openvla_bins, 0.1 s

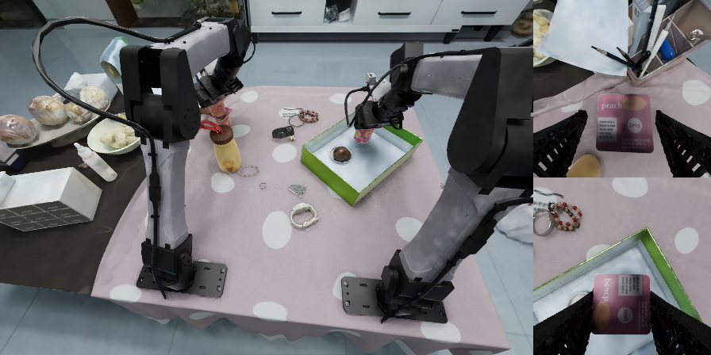R 298 -160 665, -3 14 99, 99 -14 5, 62. L -166 -249 699, -44 20 88, 68 -57 47, 92. Camera 551, -5 -57 -82

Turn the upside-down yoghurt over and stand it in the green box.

128 130 130 129 128 128 155 128 131 131 128 128 128 251
